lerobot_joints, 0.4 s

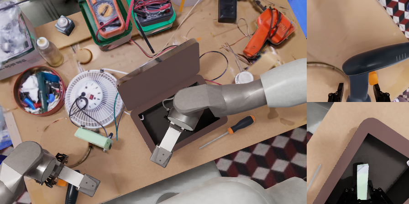R joints 48 43 -96 -110 -27 36 65, 243 -124 41, 0 0 -100, 82 58 0, 21. L joints -53 57 99 -104 30 7 -64, 263 258 19, -8 9 -99, -65 75 12, 60. Camera 139 5 1097, 18 -8 -98, -41 -91 0
{"right_j1.pos": 47.7, "right_j2.pos": 43.0, "right_j3.pos": -95.9, "right_j4.pos": -109.8, "right_j5.pos": -27.3, "right_j6.pos": 36.3, "right_j7.pos": 65.0, "right_grip.pos": 29, "left_j1.pos": -53.0, "left_j2.pos": 56.6, "left_j3.pos": 99.3, "left_j4.pos": -103.7, "left_j5.pos": 29.6, "left_j6.pos": 7.3, "left_j7.pos": -64.5, "left_grip.pos": 85}

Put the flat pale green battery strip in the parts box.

{"right_j1.pos": 46.4, "right_j2.pos": 41.6, "right_j3.pos": -96.8, "right_j4.pos": -106.2, "right_j5.pos": -27.1, "right_j6.pos": 35.0, "right_j7.pos": 62.7, "right_grip.pos": 6, "left_j1.pos": -53.0, "left_j2.pos": 56.6, "left_j3.pos": 99.3, "left_j4.pos": -103.7, "left_j5.pos": 29.6, "left_j6.pos": 7.3, "left_j7.pos": -64.5, "left_grip.pos": 86}
